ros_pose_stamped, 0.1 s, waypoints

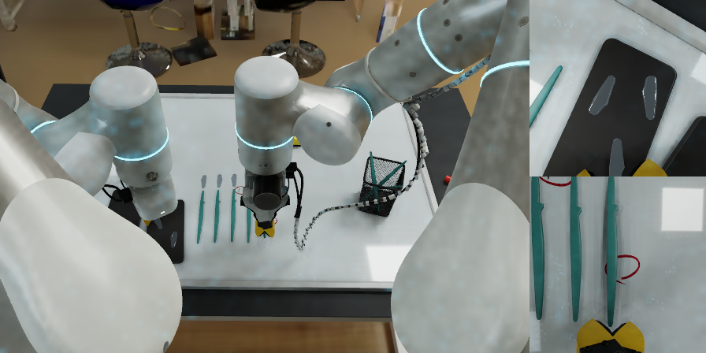R 574 9 32, 0 0 -100, -2 -100 0, 6. L 621 242 30, 0 0 -100, -42 91 0, 23. Camera 61 34 836, 64 -3 -77, -3 -100 1
right_pose: {position: {x: 0.5740, y: 0.0085, z: 0.0323}, orientation: {x: -1.000, y: 0.008, z: 0.000, w: 0.001}}
right_gripper: {position: 0.0062}
left_pose: {position: {x: 0.6214, y: 0.2421, z: 0.0305}, orientation: {x: -0.216, y: 0.976, z: 0.001, w: 0.001}}
left_gripper: {position: 0.0228}

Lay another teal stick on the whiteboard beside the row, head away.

right_pose: {position: {x: 0.5728, y: 0.0080, z: 0.0272}, orientation: {x: -1.000, y: 0.008, z: 0.003, w: 0.001}}
right_gripper: {position: 0.0000}
left_pose: {position: {x: 0.6209, y: 0.2421, z: 0.0308}, orientation: {x: -0.216, y: 0.976, z: 0.000, w: 0.001}}
left_gripper: {position: 0.0232}
